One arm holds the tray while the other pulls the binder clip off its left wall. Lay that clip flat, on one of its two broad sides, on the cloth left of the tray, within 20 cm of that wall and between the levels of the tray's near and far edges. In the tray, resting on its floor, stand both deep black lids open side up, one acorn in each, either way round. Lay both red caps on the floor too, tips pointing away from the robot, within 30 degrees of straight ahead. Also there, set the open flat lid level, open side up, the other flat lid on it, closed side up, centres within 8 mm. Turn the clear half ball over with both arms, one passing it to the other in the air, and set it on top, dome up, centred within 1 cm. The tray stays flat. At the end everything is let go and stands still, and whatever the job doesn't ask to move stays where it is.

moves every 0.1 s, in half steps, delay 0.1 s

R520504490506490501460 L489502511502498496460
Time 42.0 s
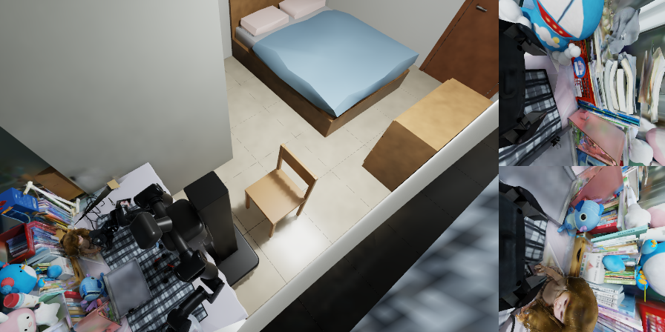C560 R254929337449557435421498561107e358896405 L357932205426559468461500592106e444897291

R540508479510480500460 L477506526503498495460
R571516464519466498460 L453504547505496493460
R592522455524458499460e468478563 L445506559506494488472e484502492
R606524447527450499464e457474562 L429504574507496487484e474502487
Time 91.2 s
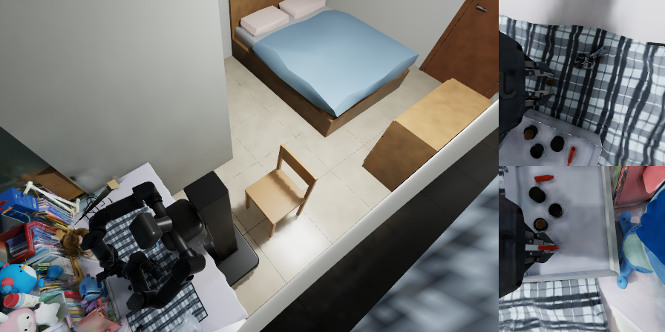C560 R298958306500600500453500588010e301827346 L341958314499600500437500422032e378863263

R500512503 L500514503500496500500
R498512501 L501512502
R500510500 L504510502
R500508500 L502510503
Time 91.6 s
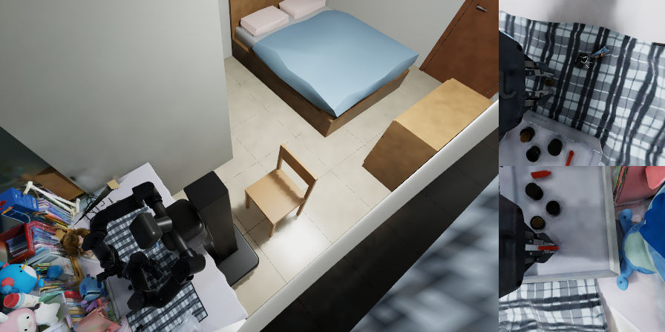C560 R298960306500600500453500588010e301829345 L340960314499600500439499421032e378864264

R500504500 L502508503
L503504500
hold
hold
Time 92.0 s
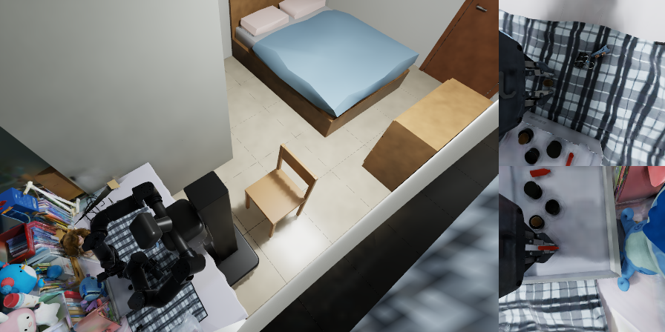C560 R298961306500600500453500588010e301830345 L341961314499600500439500421032e378864265

R500500500500500500514 L501502502500500500476
R500500500500500500513 L501500502500500500476
R500500500500500500510 L501500502500500500484
L500500500500500500493
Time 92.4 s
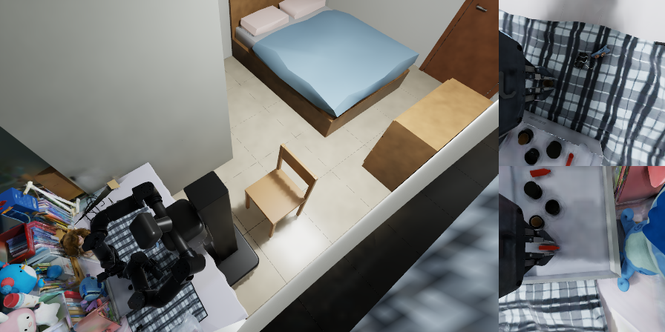C560 R298961306500600500453500588021e301830345 L341961314499600500439499421016e378864265

L501500502500500500493
L501500502500500500493
R502474503499502498518 L499478493
R505448503499506498518 L497454487
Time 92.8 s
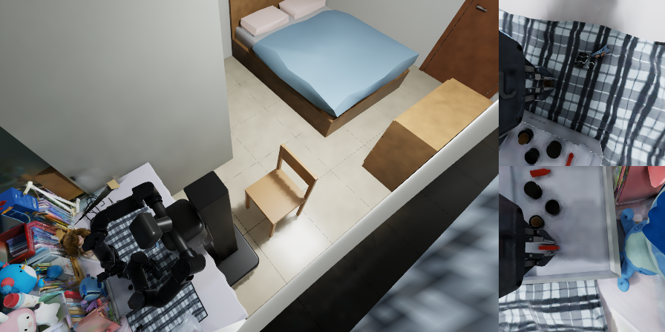C560 R299960307500600501453500588026e300827348 L341960314500600500439500421016e379864263

R523424520483536491512 L483438450501480504490
R546416535466564483500 L472434420500462510490
R576442570465578472500 L455456391500452513490
R594470581466578466500e455494627 L442476391503450513490
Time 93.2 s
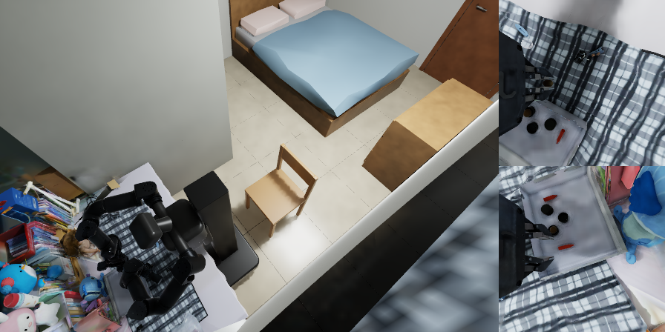C560 R305948311506599484483517597038e294818359 L338950303496600500454498411016e383861255

R604490594469576458500e466528634 L417490405504448512490
R605498598471574454500 L401496423503448510490
R595508591476568453500 L396496455503454510490
R588514583480560452500 L400498477503460510490
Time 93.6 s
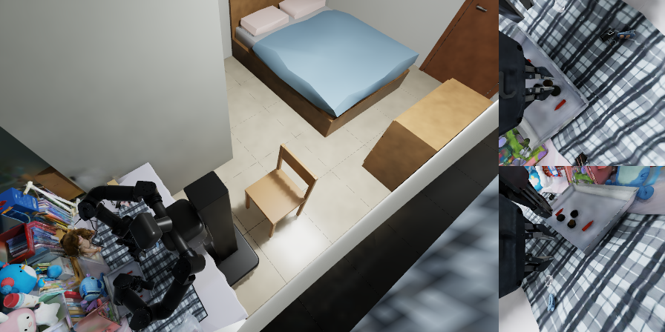C560 R324945327517587454540536584038e288823385 L322949286489599499488498401016e386859251

R565526563486546460500 L418504493503468508490
R548538551490536465500 L435512498505474506490
R525538531493526475500 L460516501504482505490
R513534520498518484500 L477516500501488502490
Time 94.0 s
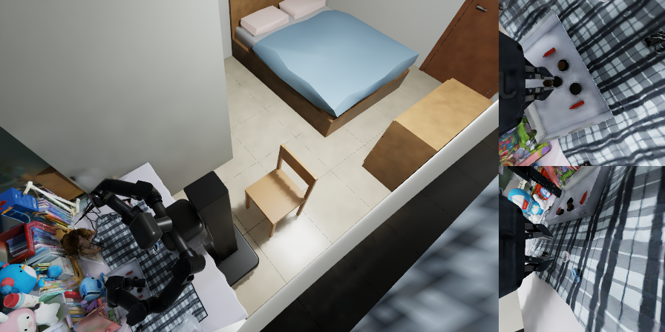C560 R336949337523576439571529564038e290835403 L307950284483599499509500400016e379859258

R505518506499508493500 L490510500
R502506503 L493502501
hold
hold
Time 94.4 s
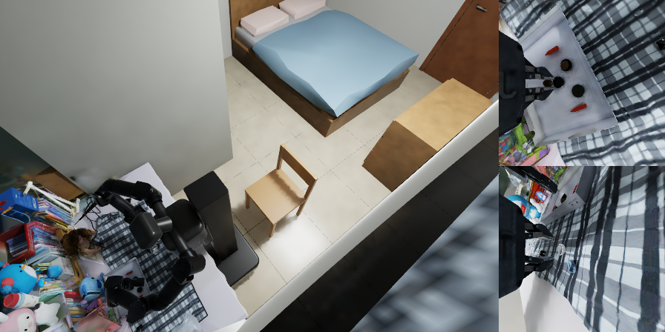C560 R337953339524574437576526559038e291839405 L305952284483599499513501401016e378860260

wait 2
R499506498 L500504500
R498512497 L501508502500500503490
R499512498 L502510503
R500512497503500500500 L507514505
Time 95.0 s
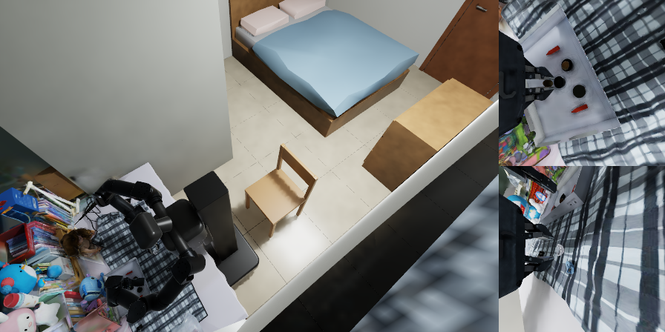C560 R337954339523574437576526559038e291840405 L304952284482598498513501401016e378860260

R500514497 L505514503
R499512496 L505512503
R502512499 L502512503
R502514499 L501514502
